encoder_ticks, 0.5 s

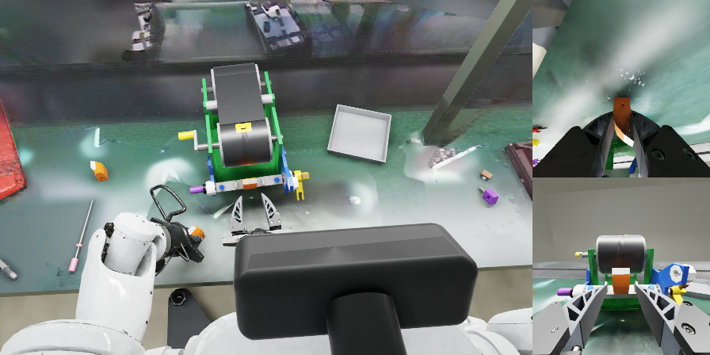R joints -82 -79 13 -76 10 -21 -68, 383 59 116, 100 9 2, 9 -100 -1, 46. L joints 107 -75 -94 -107 -148 -41 59, 348 201 25, 39 -32 -86, 65 76 0, 23. Camera 11 48 872, 50 -3 -87, -5 -100 0
1115,1147,2200,1182,2165,1806,1273,46,3263,1192,978,836,367,1581,2717,23

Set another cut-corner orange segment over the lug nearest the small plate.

1115,1147,2200,1182,2165,1806,1273,47,3263,1191,978,840,367,1583,2715,47
